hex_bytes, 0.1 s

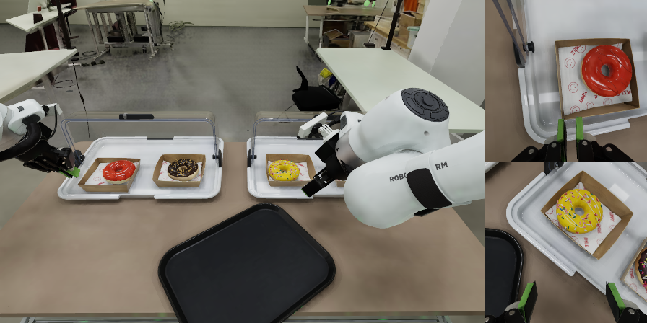R 194 471 513, -20 86 47, 75 -17 64, 87. L -459 481 558, 26 91 34, 97 -26 -5, 16. Camera 566, 0 62 78, 100 -1 0

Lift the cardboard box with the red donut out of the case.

8008008008008008000098057D87F87F87FF7F8D24
